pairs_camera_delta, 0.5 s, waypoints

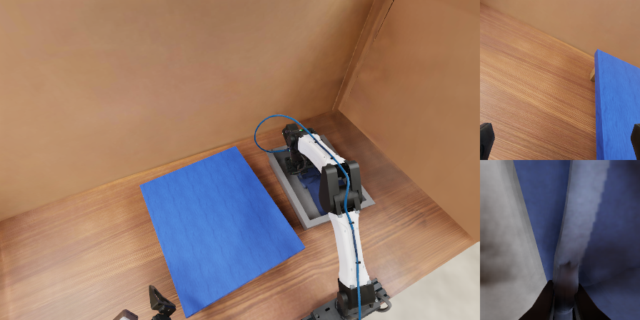R 245 53 1054, 22 51 83, 97 -18 -15, 12. L -257 362 645, -54 -50 67, 72 -69 7, 94. Camera 905, 0 -60 -80

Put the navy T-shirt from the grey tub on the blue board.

R: position x=+12 y=-68 z=-94 rotation rx=+9.6 ry=-7.4 rz=-10.0 grip=-12 | L: position x=+0 y=+0 z=+0
